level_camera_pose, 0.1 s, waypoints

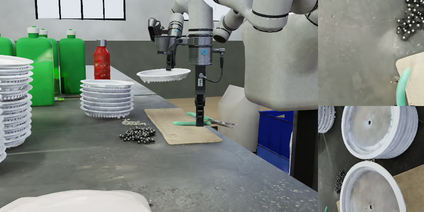R 37 96 1291, -14 73 -67, 16 68 71, 9. L 100 189 839, 1 100 1, 13 -1 99, 16. Camera 253, 0 18 98, 100 0 0
R509524573486573433516568571009 L525547460501600501513499599016

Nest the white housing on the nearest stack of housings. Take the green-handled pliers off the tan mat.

R489517572472571435527571565000 L530548438501600500512499599000
